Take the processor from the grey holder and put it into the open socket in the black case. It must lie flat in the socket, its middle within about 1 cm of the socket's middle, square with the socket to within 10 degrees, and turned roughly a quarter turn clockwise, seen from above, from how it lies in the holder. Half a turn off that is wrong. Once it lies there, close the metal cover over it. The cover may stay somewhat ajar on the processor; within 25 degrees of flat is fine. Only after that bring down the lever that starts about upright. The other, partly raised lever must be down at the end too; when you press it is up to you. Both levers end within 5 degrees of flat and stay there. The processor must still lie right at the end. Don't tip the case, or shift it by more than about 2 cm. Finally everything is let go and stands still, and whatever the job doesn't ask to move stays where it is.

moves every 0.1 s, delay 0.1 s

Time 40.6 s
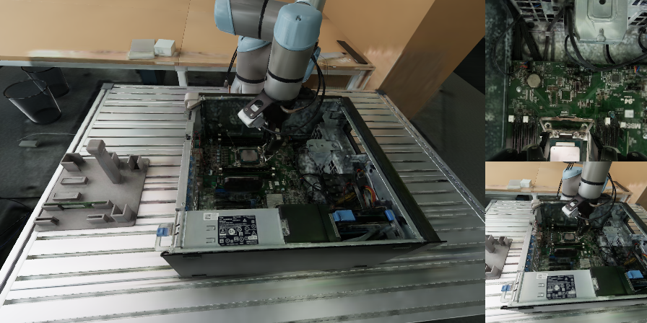C551 R528607354500600501508501400049

R517482505
R504495501
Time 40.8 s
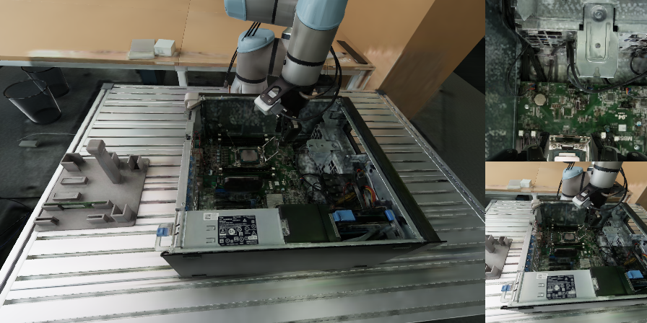C551 R534601355500600501508501400049

hold
hold
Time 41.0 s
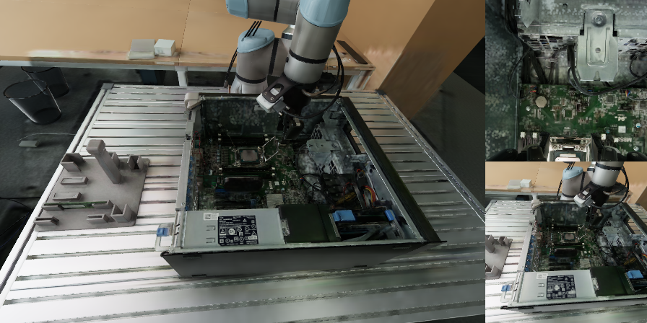C551 R534600355500600501508501400049

hold
R503505499
R506510500
R509515501
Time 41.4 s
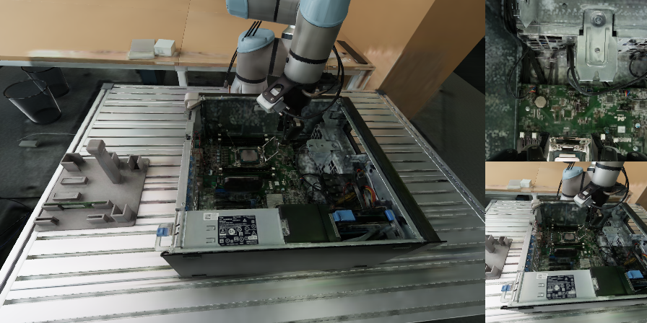C551 R535601355500600500508500400049

R508514501
R505514500
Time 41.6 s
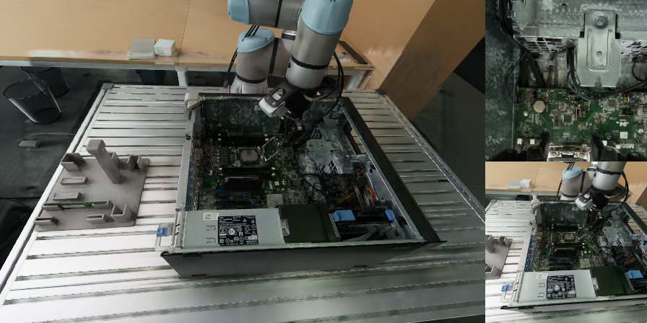C551 R536604355500600500508500400049

R503515500
R496512500
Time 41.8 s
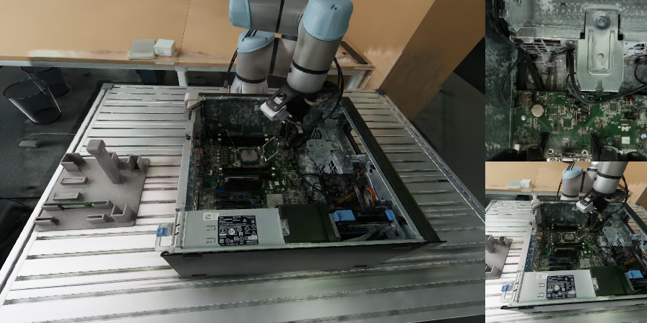C551 R537606355500600500508500400049

R490508500
R487504499
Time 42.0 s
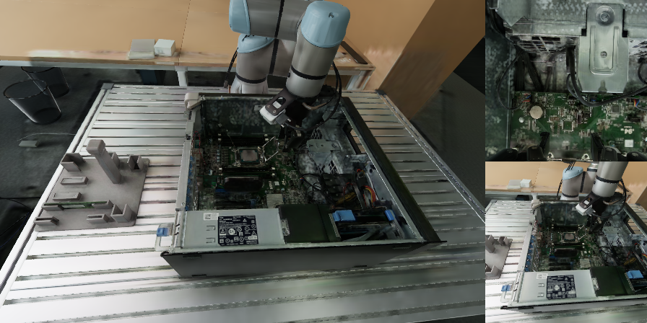C551 R536608355500600500508500400049

R487502499
R486501499
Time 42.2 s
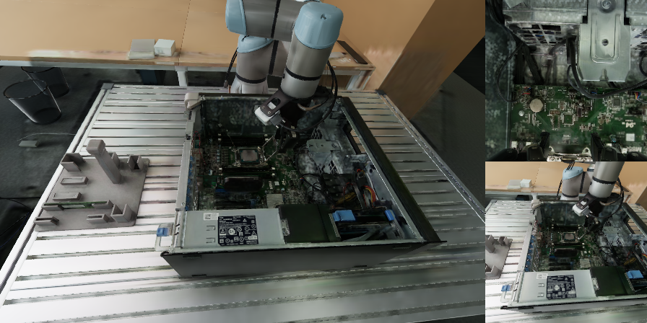C551 R534609355500600500508500400049

R485500499
R490501500
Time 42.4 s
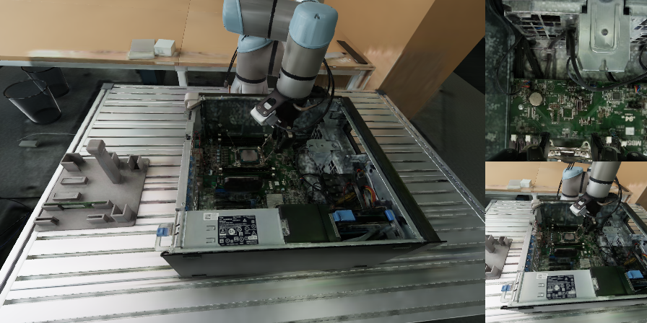C551 R531609355500600500507500400049

R491500500
R491500500
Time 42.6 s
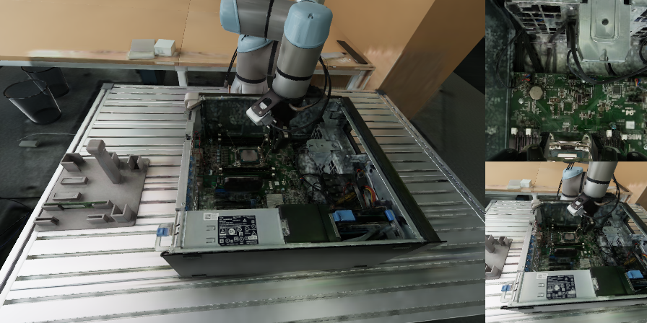C551 R529609355500600500508500400049

R489500500
R491501500
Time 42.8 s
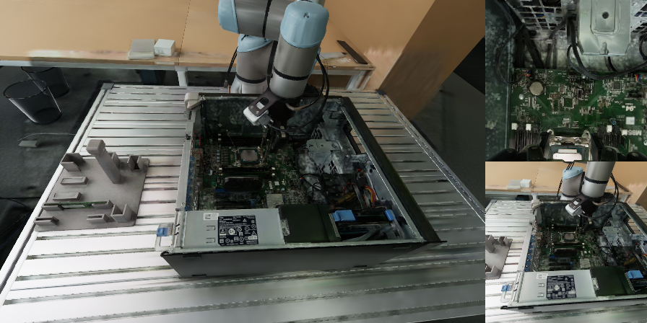C551 R528609355500600500507500400049

R492500500
R490497499
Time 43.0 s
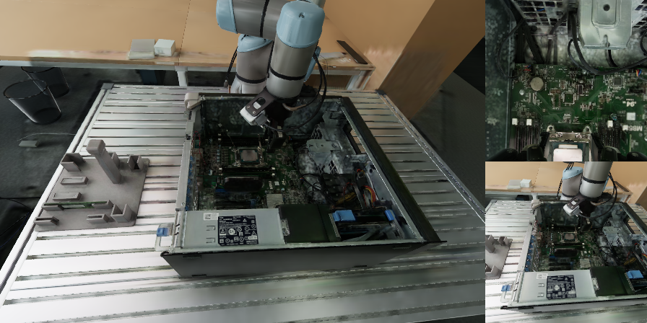C551 R526609355500600500508500400049

R488493499
R489493499
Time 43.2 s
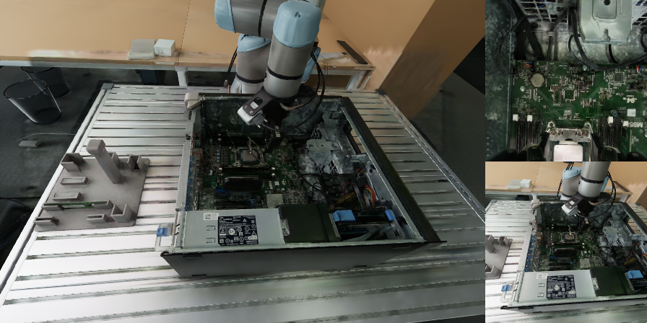C551 R524609355500600501508501400049

R491491499
R492489499
